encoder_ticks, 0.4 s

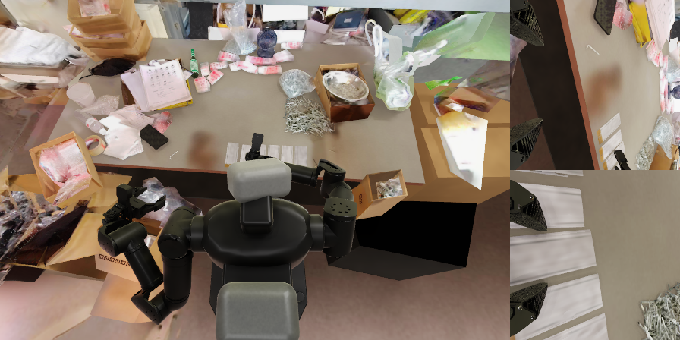R joints -54 -19 83 -92 -104 -1 -82, 509 -14 8, 57 -15 -81, -25 -97 0, 69. L joints 33 8 60 -140 2 45 -77, 268 436 142, 75 -34 -58, -40 -92 2, 92. Camera -192 -2 1231, 46 1 -89, -1 -100 -1
1430,1836,2988,1006,862,2042,1111,69,2421,2134,2727,455,2065,2560,1170,92

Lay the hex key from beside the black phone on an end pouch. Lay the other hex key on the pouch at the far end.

1413,1811,2977,963,843,2052,1086,69,2392,2190,2683,494,2052,2570,1183,86
